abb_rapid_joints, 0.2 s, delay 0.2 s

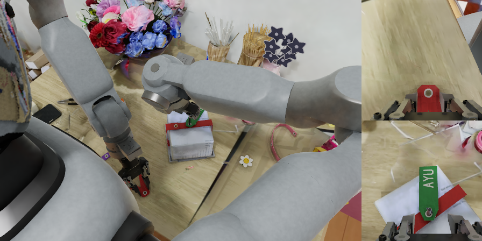R joints 29 72 -76 112 155 4 76, 437 24 174, 42 3 -91, 7 -100 0, 43. L joints 145 65 -58 -123 -62 18 2, 215 51 12, -12 -33 -94, -95 33 1, 29. Camera -14 -225 848, 50 31 -81, 52 -85 0
T_ROB_R: MoveAbsJ [28.7,72.3,-76.2,112.1,154.6,4.2,75.8], vmax, fine, tool0;
T_ROB_R: g_MoveTo 43.1;
T_ROB_L: MoveAbsJ [144.5,64.5,-58.1,-123.2,-61.5,18.4,2.4], vmax, fine, tool0;
T_ROB_L: g_MoveTo 29.3;

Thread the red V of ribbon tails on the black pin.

T_ROB_R: MoveAbsJ [30.1,65.9,-76.8,114.9,153.2,-2.1,71.8], vmax, fine, tool0;
T_ROB_R: g_MoveTo 44.1;
T_ROB_L: MoveAbsJ [141.3,63.7,-58.5,-125.0,-62.6,18.9,4.1], vmax, fine, tool0;
T_ROB_L: g_MoveTo 22.2;
